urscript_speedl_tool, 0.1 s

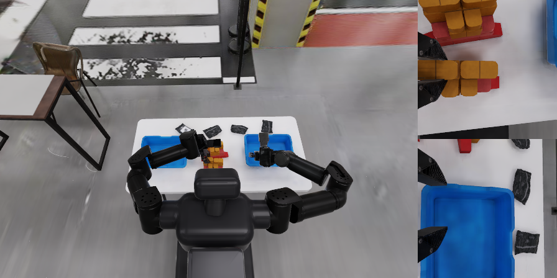R 267 1255 645, 0 86 51, 100 0 0, 60. L -32 1295 634, 26 96 -1, -3 0 -100, 25. Camera 1437, -2 86 52, 100 2 0

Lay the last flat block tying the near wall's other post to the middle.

speedl(in_tool([0.000, 0.000, 0.000, 0.00, 0.00, 0.00]), a=5) # right
rq_move(109) # right
speedl(in_tool([-0.010, 0.002, 0.020, 0.00, 0.00, 0.00]), a=5) # left
rq_move(255) # left
